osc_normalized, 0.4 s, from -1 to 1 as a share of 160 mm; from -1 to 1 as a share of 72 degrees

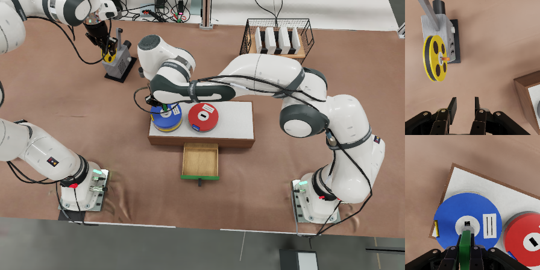R 264 162 223, -4 -3 -100, 39 -92 1, 14. L 478 420 297, -1 0 -100, -32 -95 0, 32. Camera -248 -16 1116, 40 1 -92, 5 -100 1

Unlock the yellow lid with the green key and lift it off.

[0.005, 0.003, 0.041, 0.000, 0.000, 0.023, 1.00, 0.000, 0.000, 0.000, 0.000, 0.000, 0.000, 0.28]
